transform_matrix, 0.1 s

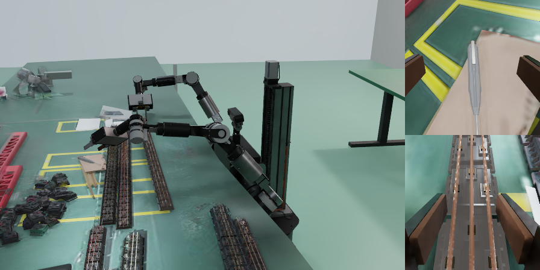R 535 -356 37, 0 79 -61, 100 0 0, 39. L 802 161 81, 66 -49 -57, -73 -58 -35, 73. Base. Camera 718 2123 835, -20 -92 -34, -98 21 0
right matrix: 0.000 1.000 0.003 0.535 0.607 -0.003 0.795 -0.356 0.795 0.001 -0.607 0.037; gripper: 0.039
left matrix: 0.162 -0.734 0.660 0.802 -0.653 -0.581 -0.486 0.161 0.740 -0.352 -0.573 0.081; gripper: 0.073
base: 0.000 0.000 0.000

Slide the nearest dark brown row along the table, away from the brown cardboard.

right matrix: -0.002 1.000 0.002 0.535 0.607 -0.001 0.795 -0.347 0.795 0.003 -0.607 0.037; gripper: 0.000
left matrix: 0.167 -0.746 0.645 0.796 -0.667 -0.567 -0.483 0.164 0.726 -0.350 -0.592 0.081; gripper: 0.074
